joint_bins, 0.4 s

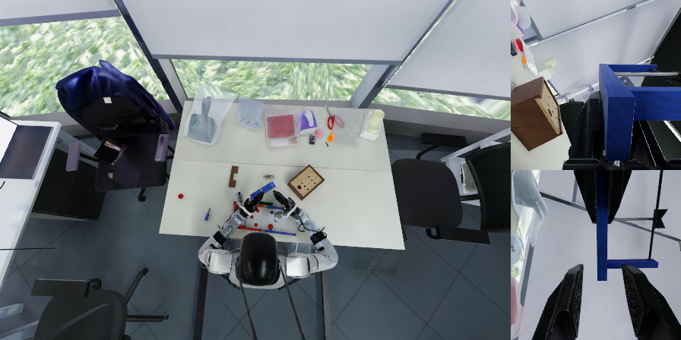R joints -15 -55 28 -13 -63 -10 -33, 289 -67 169, 58 76 27, -45 3 89, 33. L joints -14 29 -34 -19 -97 -2 -16, 287 -8 166, 68 -64 36, -45 3 89, 10. Camera 70 26 1122, 32 0 -95, 5 -100 1

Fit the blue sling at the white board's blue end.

128 128 128 128 128 128 128 100 128 128 128 128 128 127 128 0
